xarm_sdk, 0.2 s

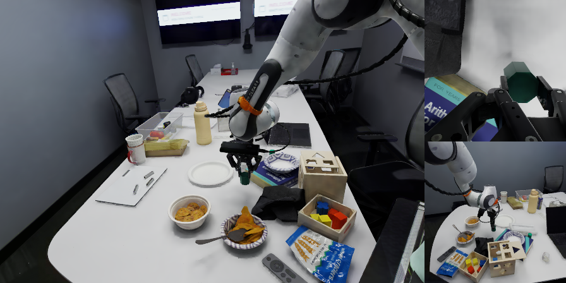R 606 -98 89, 0 -1 -100, 92 39 0, 37. Camera 86 544 626, 67 -62 -42, -71 -70 -8
arm.set_servo_cartesian([605.9, -97.7, 88.8, -179.8, 0.4, 113.0])
arm.set_gripper_position(359)

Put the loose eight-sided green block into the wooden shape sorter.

arm.set_servo_cartesian([552.3, -124.5, 143.0, -179.8, -0.4, 115.4])
arm.set_gripper_position(4)
